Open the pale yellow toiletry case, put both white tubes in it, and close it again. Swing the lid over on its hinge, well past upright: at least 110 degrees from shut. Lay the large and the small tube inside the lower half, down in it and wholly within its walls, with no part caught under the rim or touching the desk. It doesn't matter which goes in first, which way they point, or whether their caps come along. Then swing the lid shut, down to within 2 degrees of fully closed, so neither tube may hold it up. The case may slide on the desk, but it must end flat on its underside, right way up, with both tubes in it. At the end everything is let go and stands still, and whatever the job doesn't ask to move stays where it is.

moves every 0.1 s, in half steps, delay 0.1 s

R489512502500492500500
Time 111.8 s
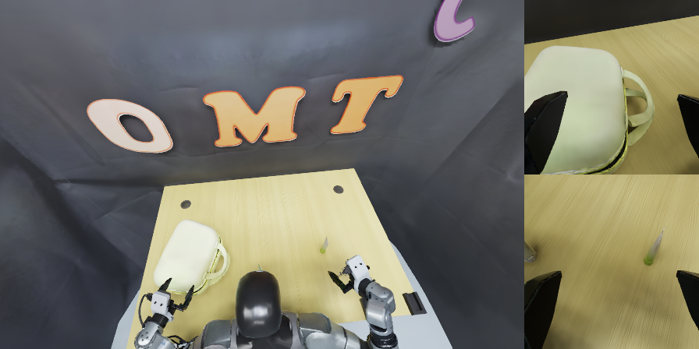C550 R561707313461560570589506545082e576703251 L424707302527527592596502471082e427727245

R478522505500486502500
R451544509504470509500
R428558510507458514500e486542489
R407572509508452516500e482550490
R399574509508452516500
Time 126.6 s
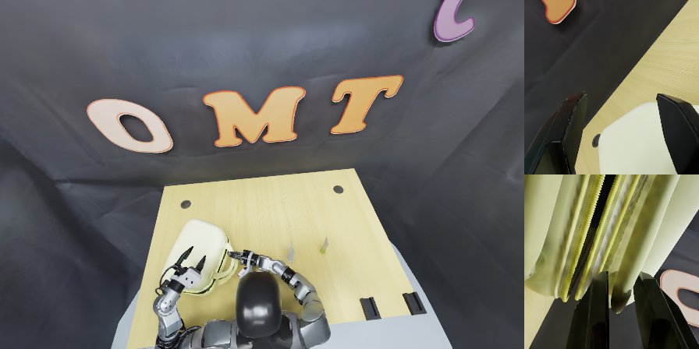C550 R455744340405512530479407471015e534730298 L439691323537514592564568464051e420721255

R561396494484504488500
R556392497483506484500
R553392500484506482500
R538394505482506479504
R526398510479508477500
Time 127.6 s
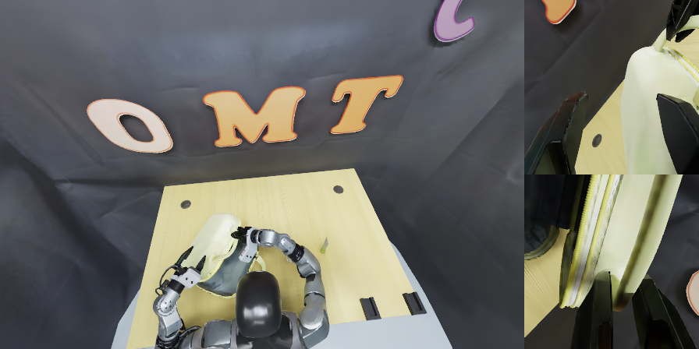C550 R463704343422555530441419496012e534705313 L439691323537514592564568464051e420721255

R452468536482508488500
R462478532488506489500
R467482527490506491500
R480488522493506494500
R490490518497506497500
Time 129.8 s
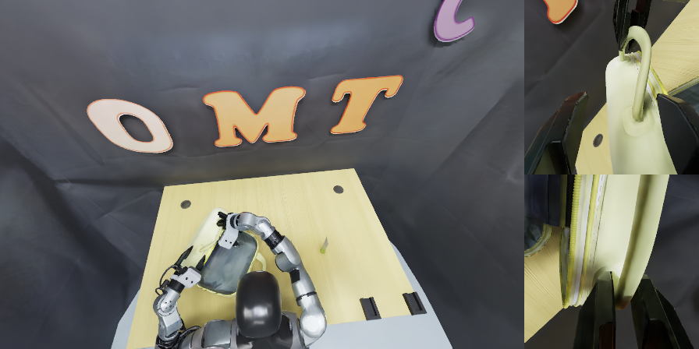C550 R451696350432567529432427507010e516685312 L439691323537514592564568465051e420721255

L561524539
L551522547
L532520547e488474518
L514514536496502499494e490476506
L506508526498502500494
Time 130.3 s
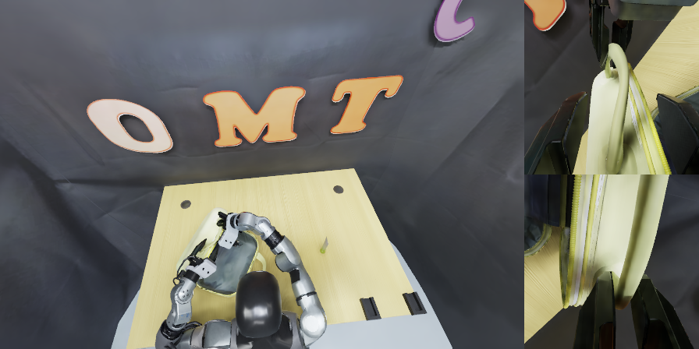C550 R451696350432567529432427507010e516685312 L449694331537515592562570464049e418718260

L503502515500500498488
L501500506502500499488
L500496502502500499488
L500496500502500500488
L500498502500498500488
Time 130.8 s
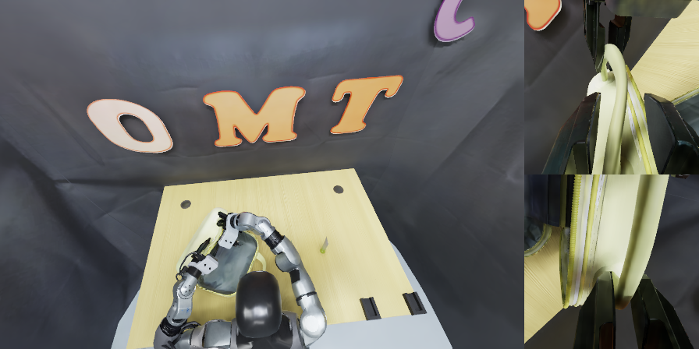C550 R451696350432567529432427507010e516685312 L450695334538515591562569463029e417716260

L500498502500498500488
L500498500500500500488
L500500498500502500490
L502502499500502500492
L502502499500502500493
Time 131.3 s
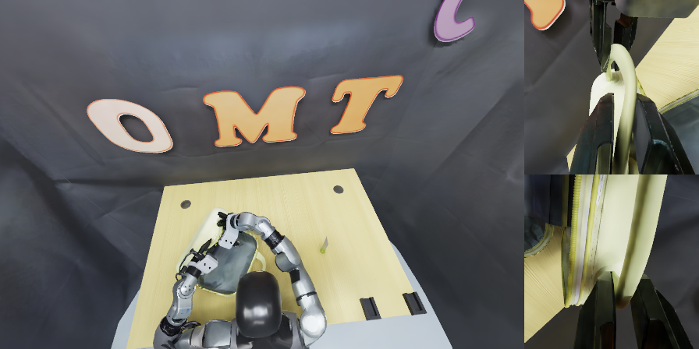C550 R451696350432567528431428507009e516685312 L449695334536514592562570465012e417716261

L502502500500500500495
L502502500498500500495
L500502500498500500504
R500500500500500500527
R500500498500500500527
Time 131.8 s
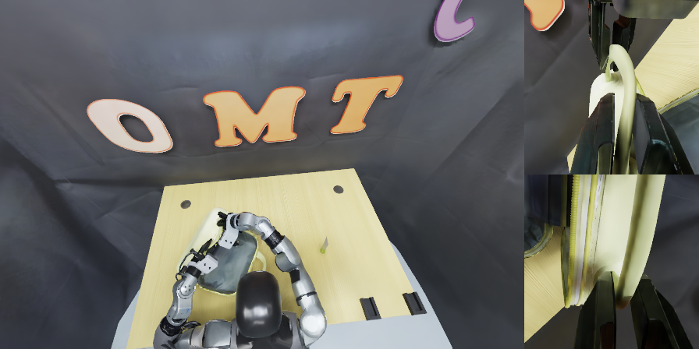C550 R451696350431567529432427507014e516685312 L449695334537515592562570464011e417716261

R500504498499500498517
R500508498
R500510498
R500506498
R499504498
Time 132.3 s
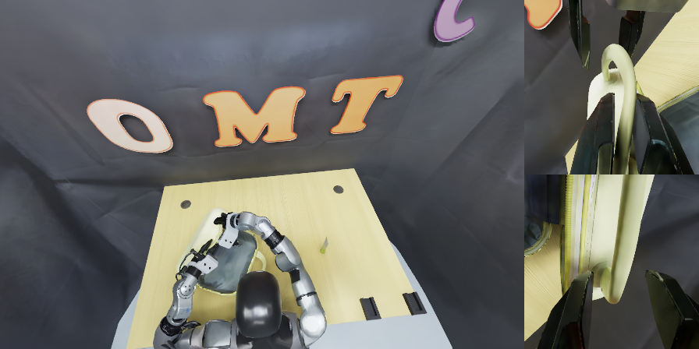C550 R451695350431567529432427507036e516684312 L449695334537515592562570463011e417716261

R509490496502500500500
R520476492504500499500
R543466481498498510500 L486492505499498494500
R561466475487494520500 L475486511496498489500
R572484474475492537509 L446472518492494473500
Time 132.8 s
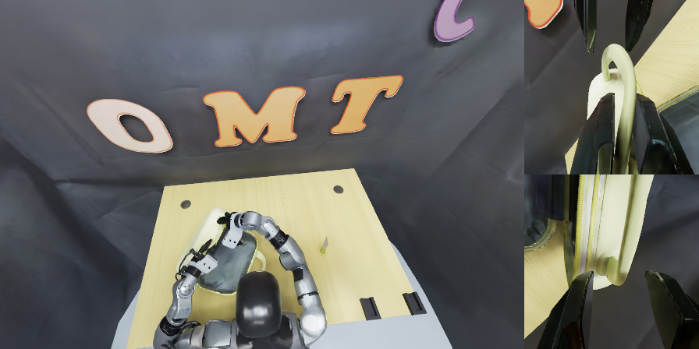C550 R457693349430566528434426508036e521688313 L448695334536515592563568463011e417716261

R572498474466490549509 L427462524490494465500
R579512478460494556509 L403464527488490454500
R583512480461496561505e590586474 L393472526487490452500
R595520479462504559508e595586455 L392482522487490450500
R604528475462508557506 L393490520487490450500
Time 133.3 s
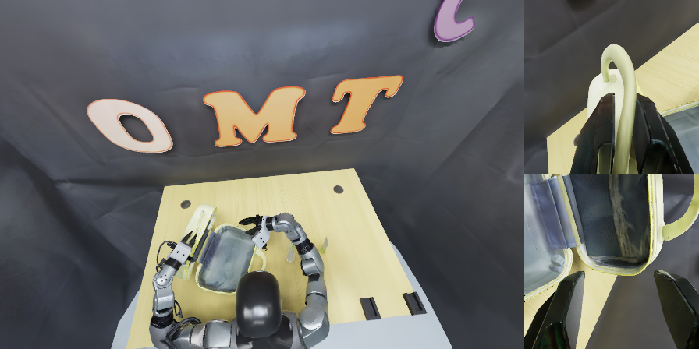C550 R476699347410542512464413534050e541707311 L429689340534513593583543464011e416712264

R605534471463514551508 L393500516489492452500
R609536474465518545505 L394508514489490452504
R609542474463524536508 L399514509492492457500
R610546477461528534506 L406518507493492459500
R610550477461532528508 L413522502496492464500
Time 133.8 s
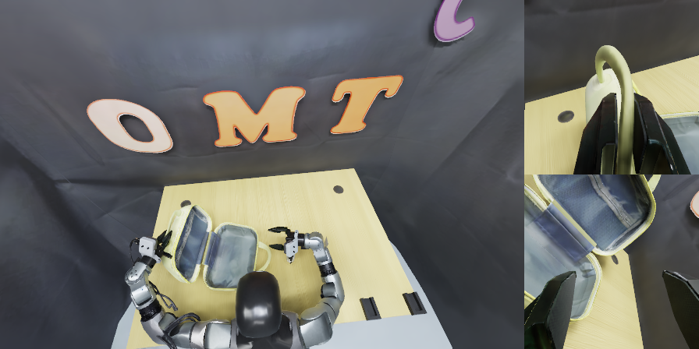C550 R501713342403515518500425566062e558724293 L405692343530511595595504469009e415708268

R610554479459536525505 L418522497496490466500
R610560479458540521508 L430522494496490472500
R607566480454542520506 L437522489497490477500
R596574484451540517507 L457516490499494485500
R587582488447538516505 L470510489500494492500
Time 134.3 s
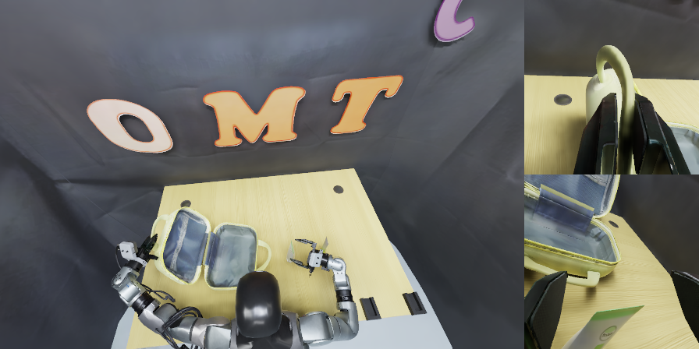C550 R526729336410510542534456583074e565728272 L390699343526507596594477476009e416703273

R561590494443532515500 L485500492
R542594497441528515500 L493492494
R519578496452518511500 L499488498501500506500
R510566492461512507500 L499486498501500506500
R504540493479506503500 L499486498501500506500
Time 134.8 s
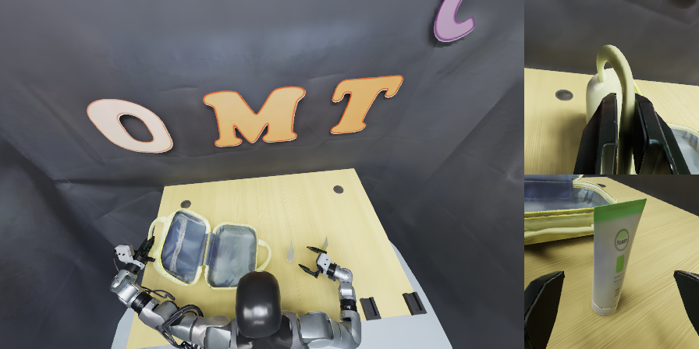C550 R536746336418520554554493584078e565729265 L387701342525507597594472478009e416702275

R502522492489502502500e493506496 L499486498501500506500
R501512494 L500488500
R505508495 L502492500
R505508495 L502494500
R503508495 L500494500
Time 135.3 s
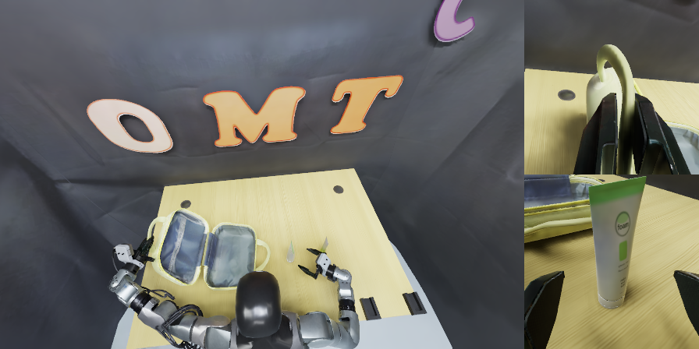C550 R536748336418520554555499583078e564730266 L387700342524508597594474478009e416701275

R503506495 L500494500
R501502496
hold
hold
hold
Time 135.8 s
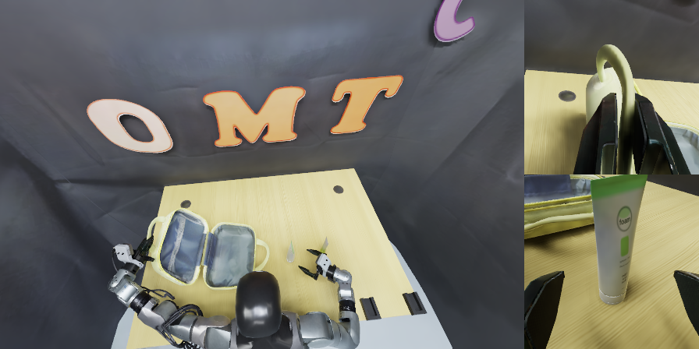C550 R536749335419522554555499583078e564730265 L387700342524508597594475478009e416701275

hold
R490504506498500500500
R480508514496500501500
R456516529
R437524539
R440524535
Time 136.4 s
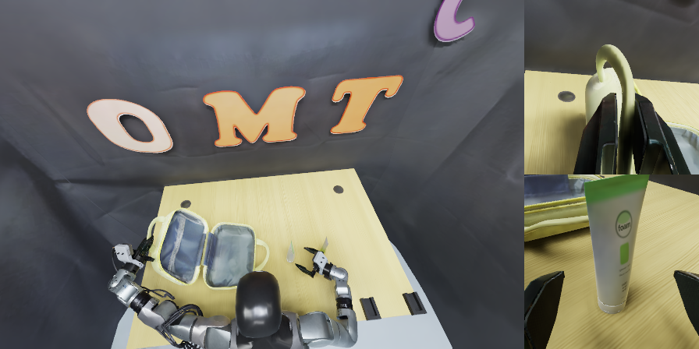C550 R532750339419522554555500583078e563731268 L387700342525508597594475478009e416701275

R452524528
R467516517
R474512512
R484506507498498500460
R489504504498498500460
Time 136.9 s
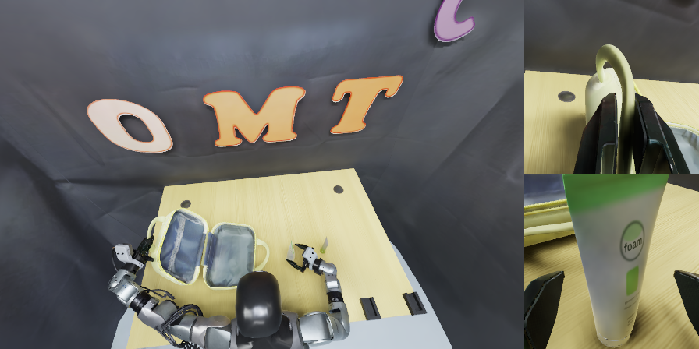C550 R524753344419523554555501583071e559733273 L387699342525507597594475478009e416701275

R492502500498498500460
R494500501500498500460
R494500501500498500460
R494500501500498500460
R494500501500500500460
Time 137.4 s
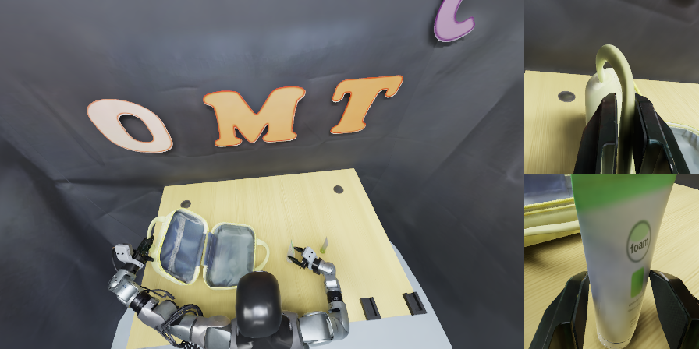C550 R523753344419523553555501583041e559733273 L387699342525507597594475478009e416701275

R497488503
R499476506501500502490
R497450505506496501490
R494428507507496504490
R492428506509496504490
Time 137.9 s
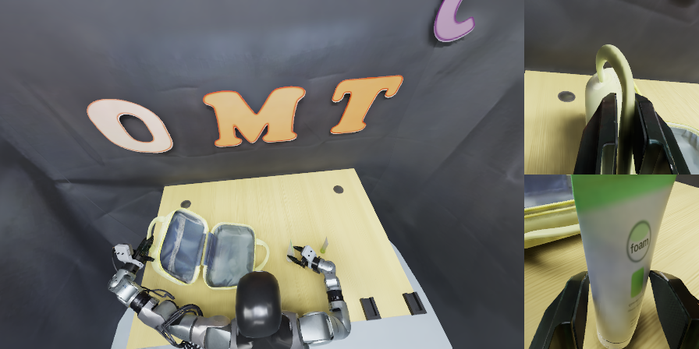C550 R523750344418525552554501584041e560732273 L387699342525508597594475478009e416701275

R491442504507498506490
R495464503505500505490
R500476502
R501484502
R503486503
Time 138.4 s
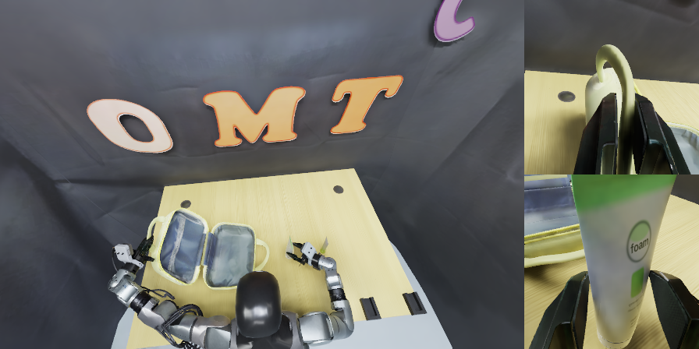C550 R521743344417523551552499585041e562731274 L387699342525508597594475478009e416701275

R503488503
R503488503
R501490502
R500494502
hold
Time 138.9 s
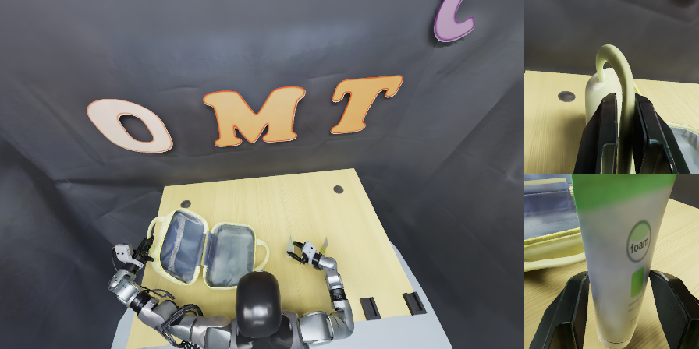C550 R522742345417522552553499585041e562731274 L387699342525508597594475478009e416701275

hold
hold
hold
R483494502506492493490
R468490507510484486490
R435484507519470472490
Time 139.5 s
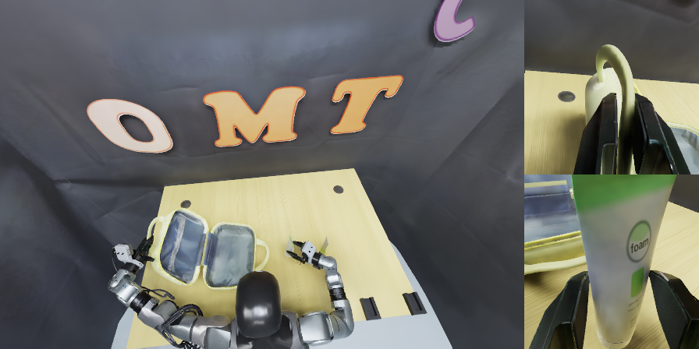C550 R520740346417521551551496586041e562730276 L387699342525508597594475478009e416701275

R414484507526460461490
R398484505529456453490
R396490506532456450490
R396494504533458446490
R401498503536462445490
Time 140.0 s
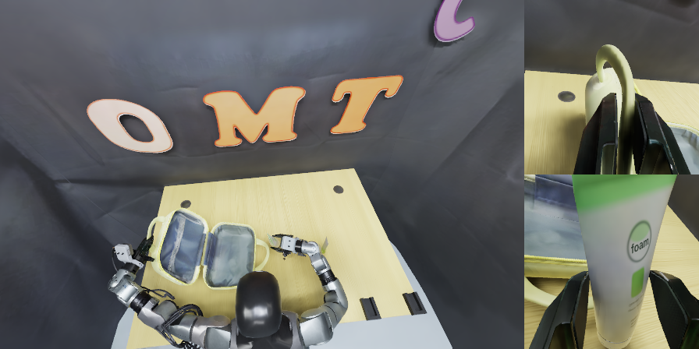C550 R500732348412535530517464592041e558725291 L387699342525508597594475478009e416701275

R405506502534466444490
R409510501536468443490
R411520502537470441490
R413528502535474438490
R414556500530480433490
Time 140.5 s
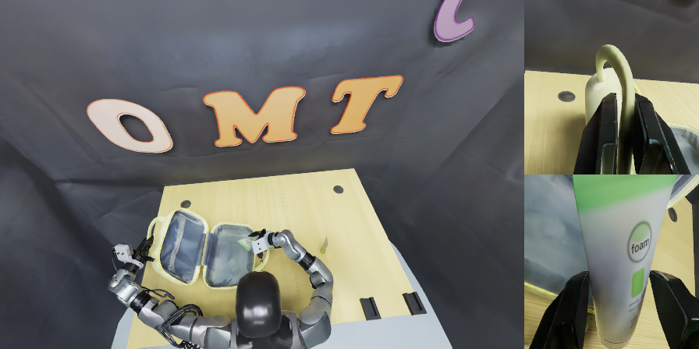C550 R476730347423561520472441575041e545716307 L387699342525508597594475478009e416701275

R416580499527486430490
R432610500525494428490
R448624504527502430490
R473618520527510447490
R489602537529514464490
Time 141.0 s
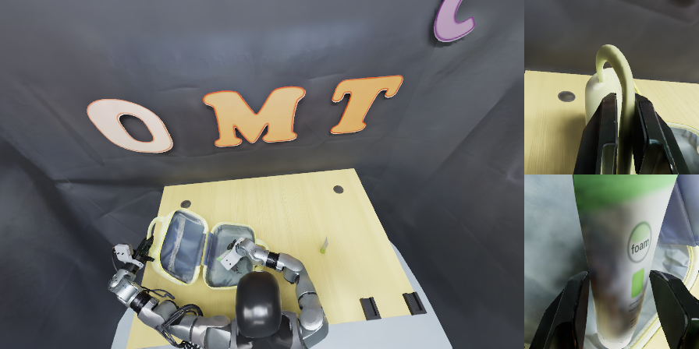C550 R456750341456587523436452559041e520710311 L387699342525508597594475478009e416701275

R506574543523514479490
R508552535519508488490
R511532531514506493490
R510522521512504495490
R508510516510502494514
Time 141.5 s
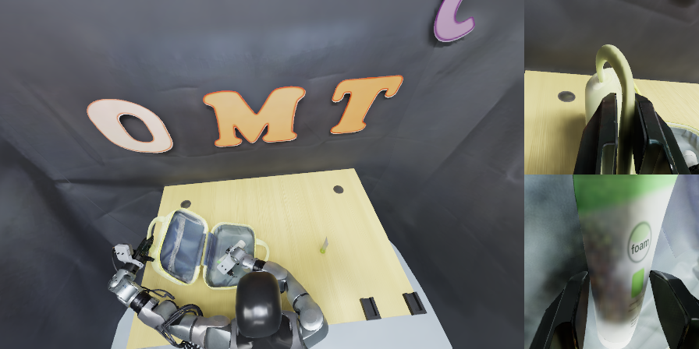C550 R454764345466588534435453559041e508712304 L387699342525508597594475478009e416701275

R509504512510502494514
R509502512508502494512
R506500510507500496500
R506500510505500495500
R504498509507500496500
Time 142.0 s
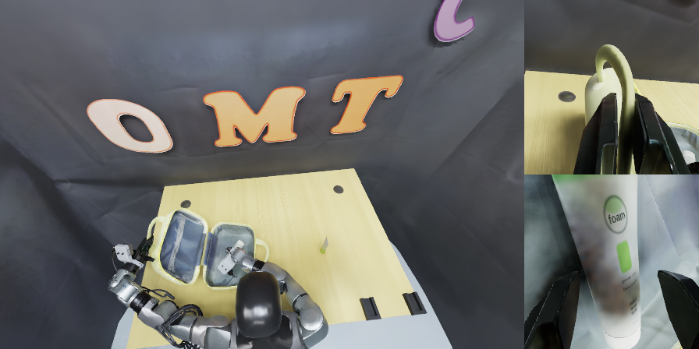C550 R455765346467588535435452559054e507712304 L387699342525507597594475478009e416701275

R506498508505500495500
R503498505
hold
hold
hold
